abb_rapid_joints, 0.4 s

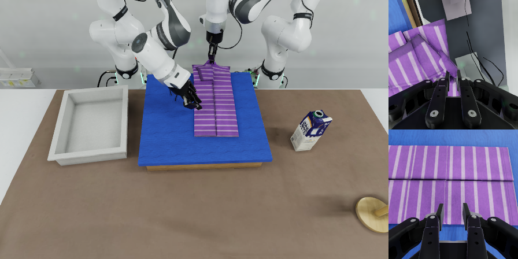R joints 3 -9 32 -135 51 138 -90, 403 -20 155, 0 56 -83, 100 2 1, 32. L joints -51 -35 -27 -152 -17 119 42, 97 53 134, 0 0 -100, -97 24 0, 15. Camera 1051 -45 882, -58 1 -81, 0 100 1
T_ROB_R: MoveAbsJ [2.7,-9.3,31.7,-135.2,50.7,137.6,-90.5], vmax, fine, tool0;
T_ROB_R: g_MoveTo 31.8;
T_ROB_L: MoveAbsJ [-51.0,-34.7,-26.5,-151.7,-16.7,119.2,42.2], vmax, fine, tool0;
T_ROB_L: g_MoveTo 15.1;

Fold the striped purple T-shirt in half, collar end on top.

T_ROB_R: MoveAbsJ [2.6,-8.8,31.7,-134.9,50.6,137.6,-90.5], vmax, fine, tool0;
T_ROB_R: g_MoveTo 32.3;
T_ROB_L: MoveAbsJ [-51.0,-34.4,-26.6,-151.4,-16.7,119.3,42.1], vmax, fine, tool0;
T_ROB_L: g_MoveTo 0.0;
